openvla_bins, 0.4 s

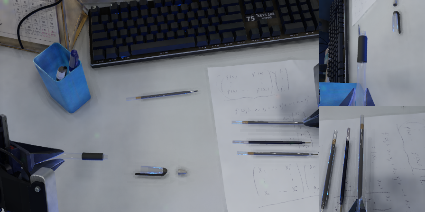R 246 25 769, -72 32 62, 7 -85 52, 1. L -150 75 688, 71 -25 66, 1 94 35, 10. Camera 715, -6 -52 -85

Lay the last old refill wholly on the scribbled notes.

129 131 134 128 127 128 53 128 128 128 128 128 128 0
